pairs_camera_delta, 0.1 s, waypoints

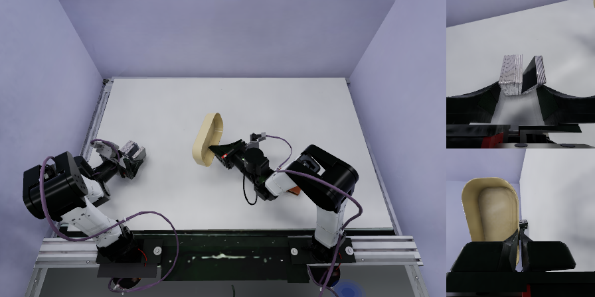R -33 -3 870, -61 -60 51, 16 55 82, 2. L -342 29 919, 50 -64 59, 86 43 -27, 78. Camera 849, 0 -50 -86

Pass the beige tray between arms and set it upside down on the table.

R: grip=-2 | L: position x=-7 y=-9 z=-43 rotation rx=-0.3 ry=-0.1 rz=+0.2 grip=+1
